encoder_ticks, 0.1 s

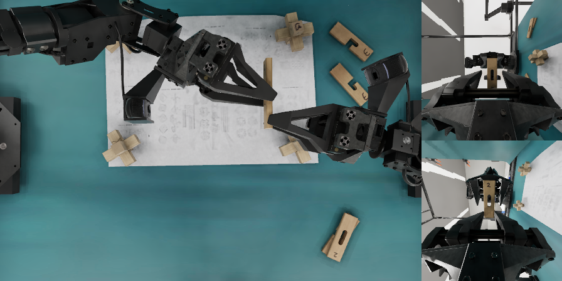R joints 3 -11 64 22 -55 77, 36 -81 233, 23 97 1, 0 1 -100, 27. L joints 26 19 20 -113 65 -135, 68 -59 234, -50 -87 0, 0 0 -100, 55. Camera -4 6 698, 2 0 -100, 1 -100 0
2081,1920,2773,2294,1421,2922,27,2342,2266,2279,761,2783,507,55

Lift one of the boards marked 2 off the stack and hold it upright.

2079,1927,2763,2295,1424,2923,0,2342,2266,2279,761,2783,507,57
